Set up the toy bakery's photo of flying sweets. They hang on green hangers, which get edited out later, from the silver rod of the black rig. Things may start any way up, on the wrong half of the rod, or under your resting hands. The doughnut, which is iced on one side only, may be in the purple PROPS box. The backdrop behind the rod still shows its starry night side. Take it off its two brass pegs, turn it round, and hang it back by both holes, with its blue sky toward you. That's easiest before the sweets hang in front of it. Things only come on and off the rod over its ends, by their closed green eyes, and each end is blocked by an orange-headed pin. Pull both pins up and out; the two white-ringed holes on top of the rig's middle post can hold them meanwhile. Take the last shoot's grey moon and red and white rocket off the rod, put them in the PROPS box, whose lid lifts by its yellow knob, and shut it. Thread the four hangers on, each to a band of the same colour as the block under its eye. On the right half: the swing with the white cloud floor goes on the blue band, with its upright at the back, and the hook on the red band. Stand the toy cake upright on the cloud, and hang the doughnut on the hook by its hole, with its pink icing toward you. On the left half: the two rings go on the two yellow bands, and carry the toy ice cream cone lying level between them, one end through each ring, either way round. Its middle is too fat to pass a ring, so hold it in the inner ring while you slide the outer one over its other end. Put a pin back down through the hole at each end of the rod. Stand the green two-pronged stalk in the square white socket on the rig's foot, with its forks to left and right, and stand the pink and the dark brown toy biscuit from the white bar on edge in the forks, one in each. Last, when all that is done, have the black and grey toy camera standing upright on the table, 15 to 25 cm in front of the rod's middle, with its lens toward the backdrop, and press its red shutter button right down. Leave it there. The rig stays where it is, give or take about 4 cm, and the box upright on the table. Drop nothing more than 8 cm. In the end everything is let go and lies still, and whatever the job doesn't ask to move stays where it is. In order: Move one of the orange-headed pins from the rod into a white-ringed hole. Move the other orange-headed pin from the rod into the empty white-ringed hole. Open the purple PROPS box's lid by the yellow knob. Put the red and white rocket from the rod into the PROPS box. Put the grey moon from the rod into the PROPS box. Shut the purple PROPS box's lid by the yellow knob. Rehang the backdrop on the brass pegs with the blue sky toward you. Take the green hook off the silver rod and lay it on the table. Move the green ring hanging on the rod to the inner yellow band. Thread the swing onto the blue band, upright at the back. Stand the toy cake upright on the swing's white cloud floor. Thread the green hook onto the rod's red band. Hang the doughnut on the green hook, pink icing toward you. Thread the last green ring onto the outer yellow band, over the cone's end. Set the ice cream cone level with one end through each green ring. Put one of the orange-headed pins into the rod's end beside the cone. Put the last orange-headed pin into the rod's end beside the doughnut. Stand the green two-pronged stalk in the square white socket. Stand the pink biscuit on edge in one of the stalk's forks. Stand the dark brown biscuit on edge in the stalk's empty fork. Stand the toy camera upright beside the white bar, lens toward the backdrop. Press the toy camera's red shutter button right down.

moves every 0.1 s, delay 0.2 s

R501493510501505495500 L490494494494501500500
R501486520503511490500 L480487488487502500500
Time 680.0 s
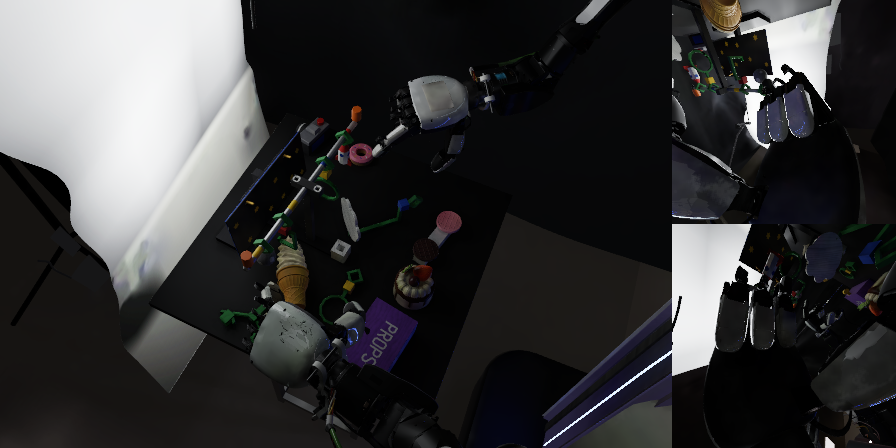C558 R531686394468577445591541506093 L491680322516541590403489522094

R500479529504513488494 L473479484486502502500
R500478532502512488494 L470475482488502502500
R496481534501510489484 L473477483488504502500
R491483535500509490487 L475478484489506502500
R479485531499505491484 L477478482491507502500
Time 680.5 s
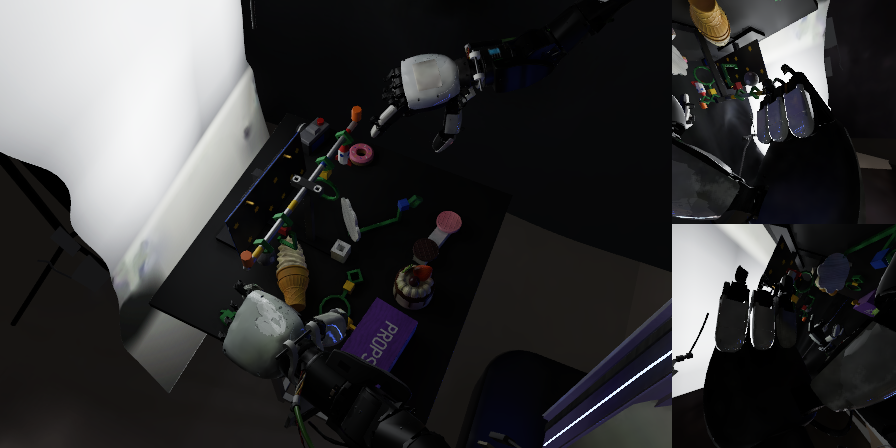C558 R531681403475584452597524493088 L484676318522560577405495531094

R470486524496501492490 L478478479491508502500
R477492512496500496494 L484486484494504502500
R489497504498500499495 L486486480495505502500
L487486473493509502500
R486494500499497497478 L487483471496509501500
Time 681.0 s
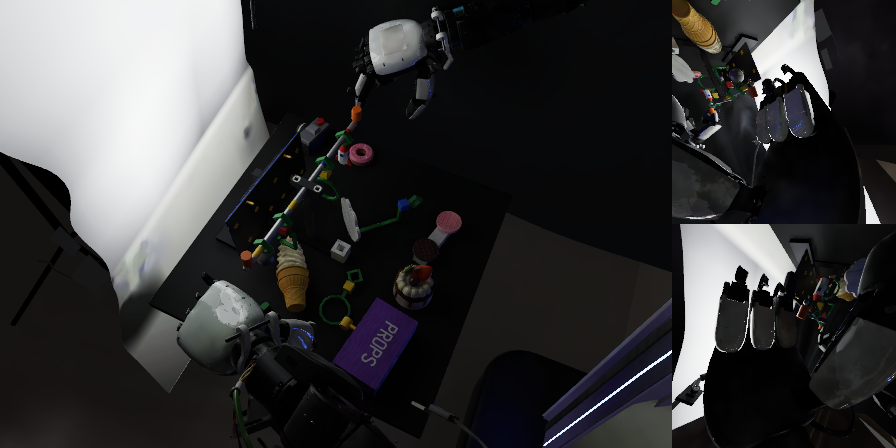C558 R522675413483586452598513488070 L476669311529573562411498545094

R472488500497495496479 L486485468496508501500
R466486500496495497486 L490490472496506501500
R471481495494492498479 L490492471497508502500
R474475491493489499483 L491494467496511503500
R481478491493492500488 L492494475498508501500
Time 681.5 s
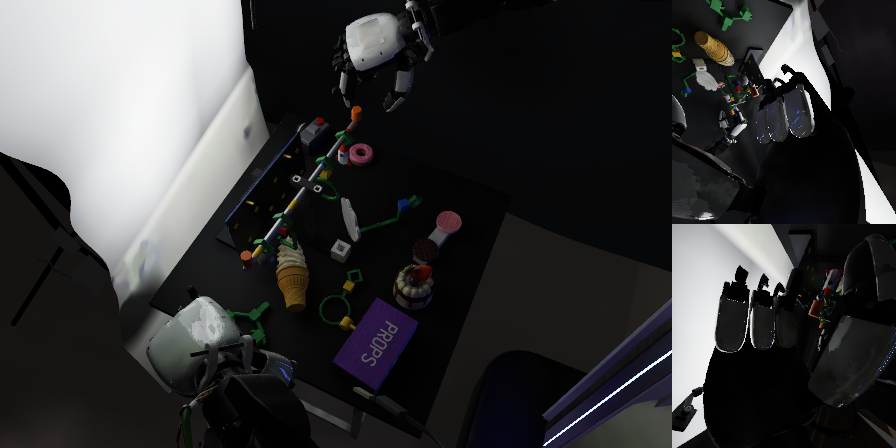C558 R514672413492586449600507496046 L472663299536580548420500560094

R489478493494492501500 L495496488
R495477494494491501500 L498498498
R497477496494492501500
R497484498496495501500
R500491495497495500500
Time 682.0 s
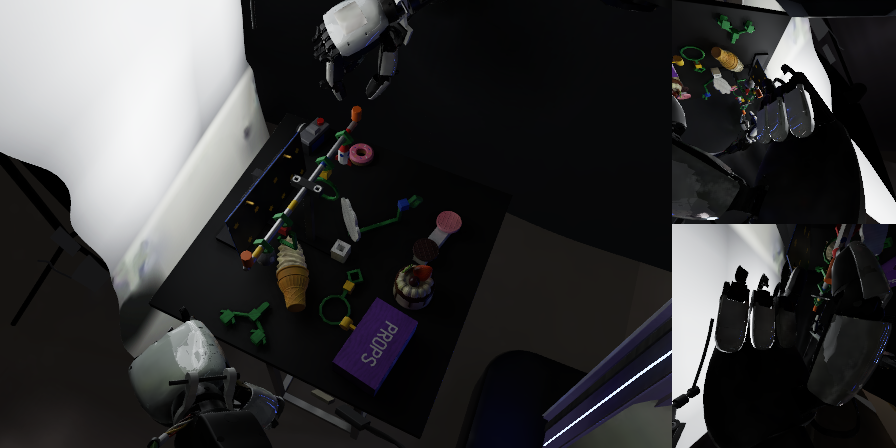C558 R508663409502581442599506511033 L469662291538582542426501567094

R501495492497495500500
R501495491497495500500
R501496493498496500500
R501496494498497500500
R501496494498497500500
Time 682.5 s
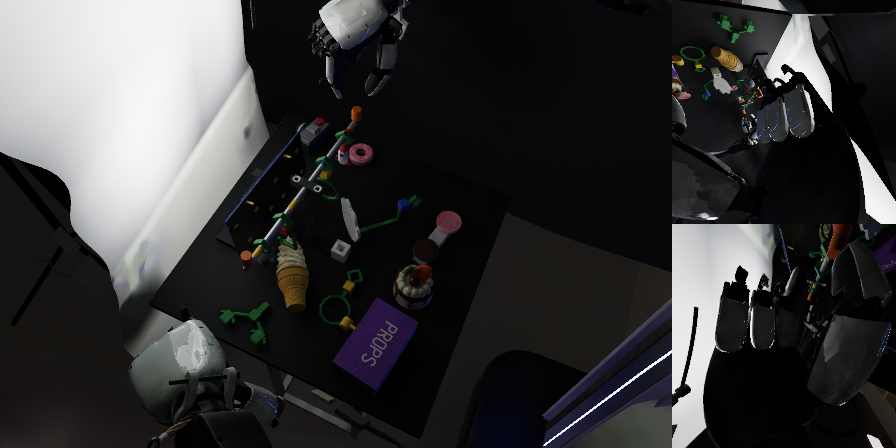C558 R508658405507578438597508521033 L469662291538582542426501567094

R501496494498497500500
R501497495498498500500
R500498498
hold
R500499502
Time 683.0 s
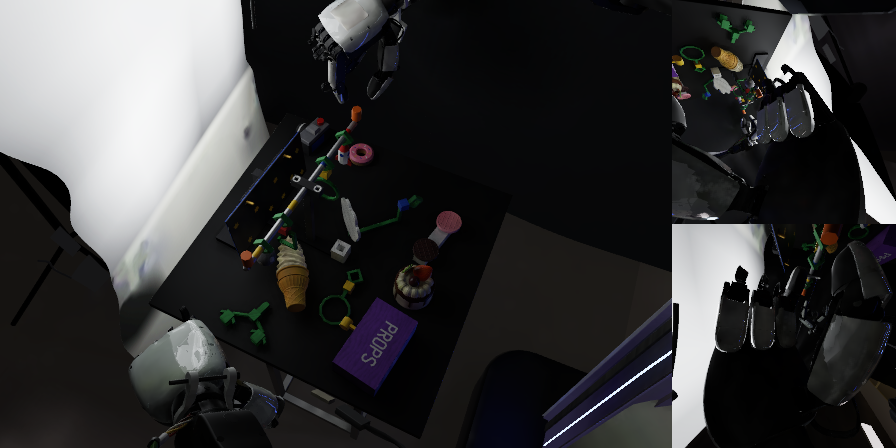C558 R509657402511576436596508526033 L469662291538582542426501567094

R500499502
R500499502
R500499502
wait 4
R500508501
R499515502
R501514502
R501513501
R500512499
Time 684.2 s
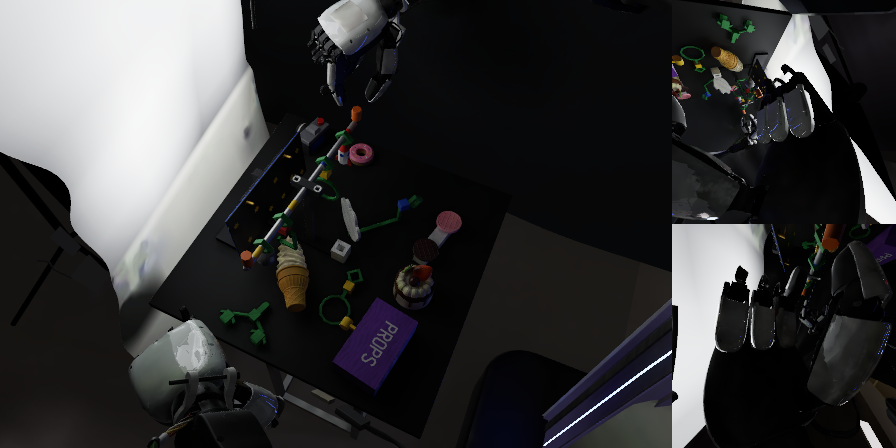C558 R508659402510576436596509526033 L469662291538582542426501567094

R500512499
R500508499
R500506499
R499507498
R500509497
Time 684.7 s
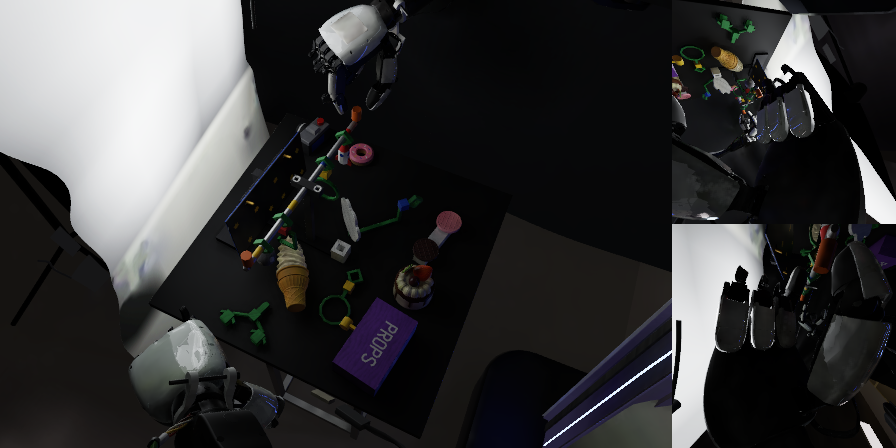C558 R509663402510576436596509526033 L469662291538582542426501567094

R500509496
R500509496
R500506497499500499469
R500503497499500499469
R500501498500500500481
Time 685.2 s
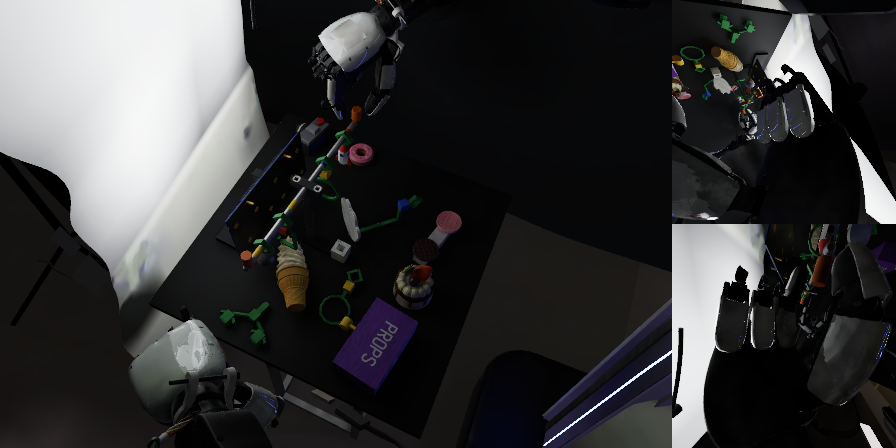C558 R508667402510576435596509525026 L469662291538582542426501567094

R500501499500499500490
R500501499500500500490
R500501499500500499490
hold
hold
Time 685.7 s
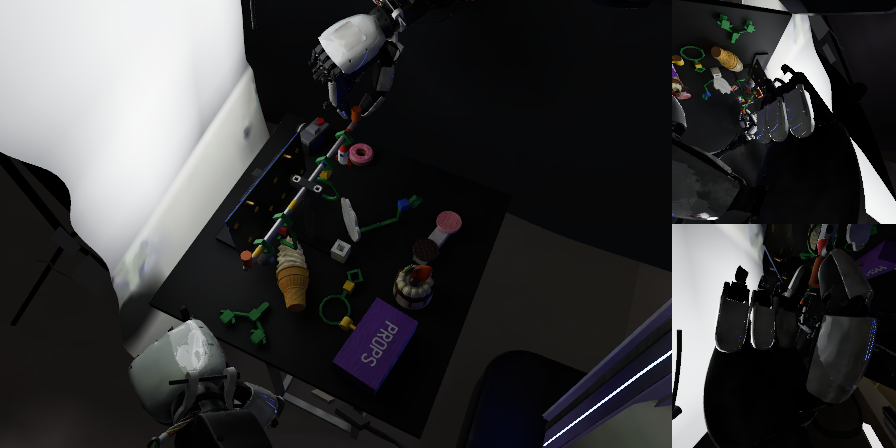C558 R508667402510575435596509525013 L469662291538582542426501567094

hold
hold
hold
hold
hold
